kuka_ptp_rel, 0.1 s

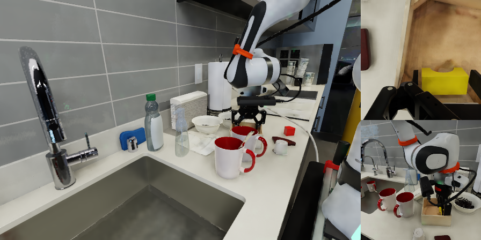R joints -24 14 -10 -144 6 156 19, 369 -267 195, -1 1 -100, 85 52 -1, 72. Camera 94 462 519, 64 -69 -33, -74 -67 -4

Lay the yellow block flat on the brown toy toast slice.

PTP_REL {A1 -0.29, A2 0.03, A3 0.24, A4 0.00, A5 -0.14, A6 0.04, A7 0.08}
GRIP(71.8)
